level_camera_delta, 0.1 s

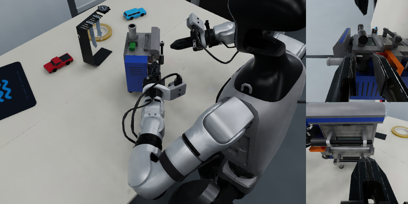R 68 560 669, -94 34 5, 5 0 100, 0. L 5 555 564, 4 1 100, 1 100 -1, 23. Camera 711, 0 79 61, 100 0 0

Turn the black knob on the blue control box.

R500500500 L501499500500501500490
